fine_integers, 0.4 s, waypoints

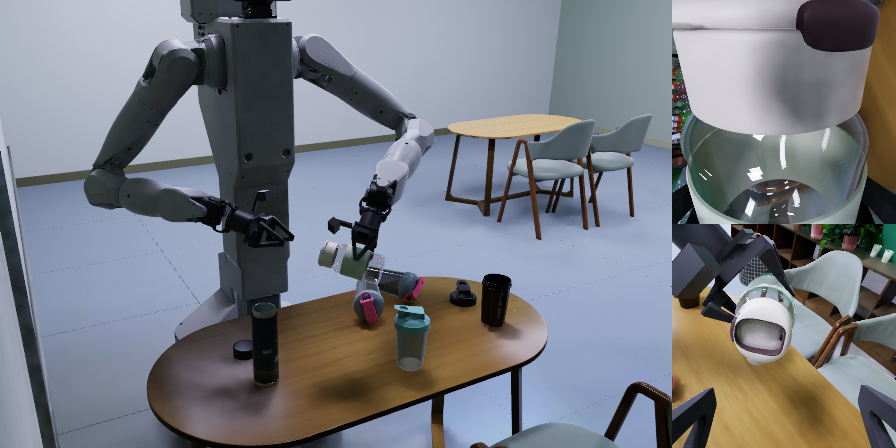R 466 -92 345, 65 71 -28, 76 -62 19, 88. L 570 59 288, 49 -62 -61, -58 29 -76, 81. Base. Head 0 64. Camera 1844 -678 932, -83 44 -34, 47 88 0
46585,-9228,34460,-19641,-11010,-16063,8786,57022,5860,28808,-12128,23796,-12900,8058,0,0,0,0,11253

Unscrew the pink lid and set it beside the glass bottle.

46552,-9008,34451,-19617,-10921,-16032,8943,57389,4523,29281,-12267,23554,-13433,3995,0,0,6,0,11264
